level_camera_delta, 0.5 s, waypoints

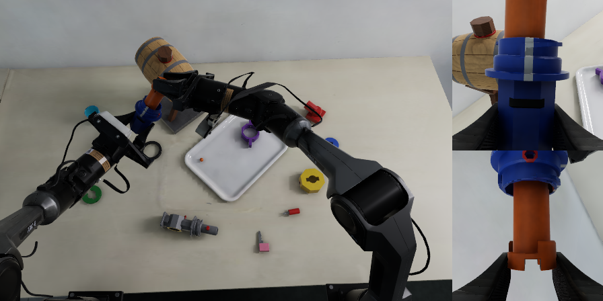R -129 548 426, -94 6 34, -32 -51 -79, 38. L -195 647 390, 48 29 83, 76 33 -55, 41. Camera 857, 0 90 44, 100 0 0

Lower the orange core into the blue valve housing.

R498506499499499499488 L500501500500500500487
